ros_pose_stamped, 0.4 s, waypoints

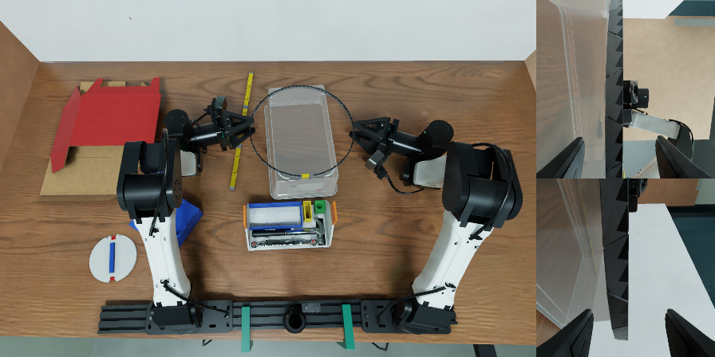R 448 -164 112, 35 94 1, 0 -1 100, 48. L 465 112 110, 24 -97 0, 0 0 100, 48. Camera 32 53 820, 37 2 -93, 0 -100 -2
right_pose: {position: {x: 0.4484, y: -0.1637, z: 0.1118}, orientation: {x: 0.127, y: 0.693, z: 0.698, w: 0.127}}
right_gripper: {position: 0.0476}
left_pose: {position: {x: 0.4651, y: 0.1120, z: 0.1097}, orientation: {x: 0.702, y: 0.085, z: 0.084, w: 0.702}}
left_gripper: {position: 0.0475}

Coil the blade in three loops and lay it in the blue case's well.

right_pose: {position: {x: 0.4484, y: -0.1636, z: 0.1118}, orientation: {x: 0.126, y: 0.693, z: 0.698, w: 0.127}}
right_gripper: {position: 0.0434}
left_pose: {position: {x: 0.4655, y: 0.1098, z: 0.1107}, orientation: {x: 0.702, y: 0.083, z: 0.083, w: 0.703}}
left_gripper: {position: 0.0438}
